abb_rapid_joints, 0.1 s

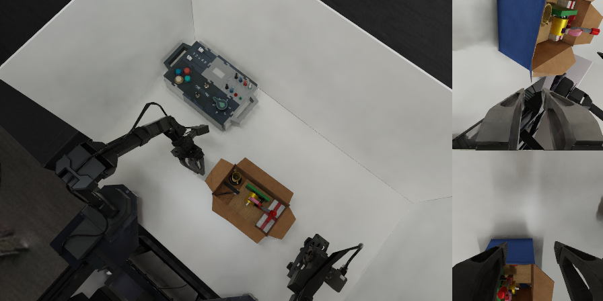R joints 0 -10 34 -1 65 91, 282 -289 201, 0 0 -100, -100 -3 0, 60. L joints 0 9 35 -53 73 26, 283 135 174, -19 -76 -62, 13 -64 75, 21. Camera 205 -39 1269, 17 13 -98, 64 -77 1
T_ROB_R: MoveAbsJ [0.4,-10.1,34.2,-1.4,65.2,91.0], vmax, fine, tool0;
T_ROB_R: g_MoveTo 60.3;
T_ROB_L: MoveAbsJ [-0.1,9.4,34.8,-53.2,72.9,26.3], vmax, fine, tool0;
T_ROB_L: g_MoveTo 21.1;

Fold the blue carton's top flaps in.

T_ROB_R: g_MoveTo 59.6;
T_ROB_L: MoveAbsJ [0.0,10.2,35.0,-53.1,73.1,26.7], vmax, fine, tool0;
T_ROB_L: g_MoveTo 24.3;
